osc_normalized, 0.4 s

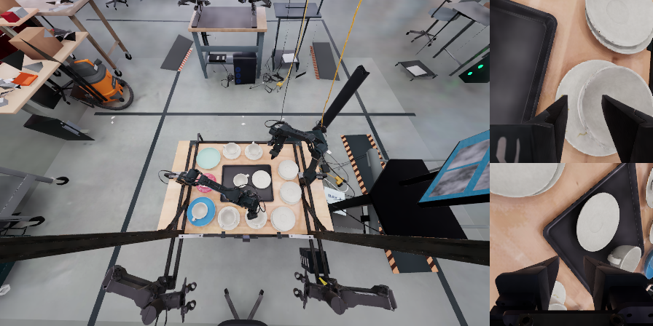R 160 -204 129, -49 27 -83, -71 43 56, 30. L -193 -61 107, -10 -53 -84, -95 -19 23, 31. Camera -301 4 1055, 41 0 -91, 0 -100 0

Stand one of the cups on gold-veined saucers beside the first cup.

[0.000, 0.000, 0.000, 0.000, 0.000, 0.000, 0.24, -0.030, -0.010, -0.104, -0.060, 0.014, 0.015, 0.20]
